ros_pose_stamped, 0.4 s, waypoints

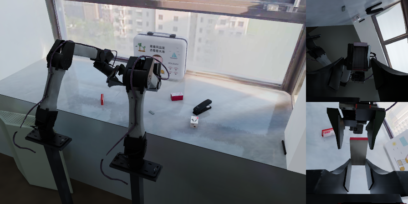R 410 -27 149, 32 93 -19, 86 -20 47, 33. L 407 15 159, 2 -88 -48, 89 -21 42, 66. Camera -645 -562 794, 78 31 -55, 37 -93 0
right_pose: {position: {x: 0.4101, y: -0.0275, z: 0.1492}, orientation: {x: -0.495, y: -0.590, z: -0.594, w: 0.231}}
right_gripper: {position: 0.0325}
left_pose: {position: {x: 0.4075, y: 0.0150, z: 0.1594}, orientation: {x: 0.733, y: 0.450, z: -0.256, w: 0.440}}
left_gripper: {position: 0.0658}

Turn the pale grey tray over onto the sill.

right_pose: {position: {x: 0.4102, y: -0.0277, z: 0.1495}, orientation: {x: -0.494, y: -0.591, z: -0.595, w: 0.228}}
right_gripper: {position: 0.0304}
left_pose: {position: {x: 0.4059, y: 0.0157, z: 0.1725}, orientation: {x: 0.739, y: 0.453, z: -0.223, w: 0.447}}
left_gripper: {position: 0.0581}
